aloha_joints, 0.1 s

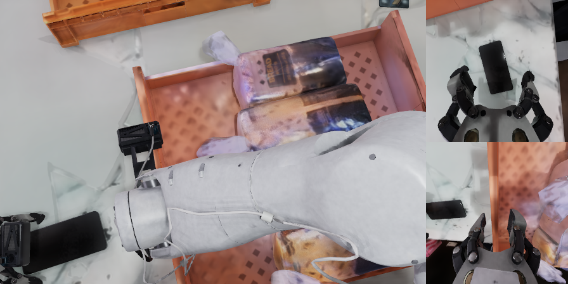R joints -160 110 131 -82 105 42 -10, 367 88 130, 30 3 -95, 7 -100 -1, 50. L joints 34 -21 2 -75 92 -40 42, 305 333 86, -1 -68 -73, -99 10 -8, 103. Camera 230 25 970, 24 -4 -97, -17 -99 0
[0.601, -0.366, 0.033, -1.315, 1.611, -0.692, 0.730, 0.86, -2.787, 1.919, 2.286, -1.434, 1.837, 0.732, -0.167, 0.41]

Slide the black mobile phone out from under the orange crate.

[0.601, -0.366, 0.033, -1.315, 1.611, -0.692, 0.730, 0.87, -2.640, 1.848, 2.354, -1.554, 1.862, 0.763, -0.144, 0.42]
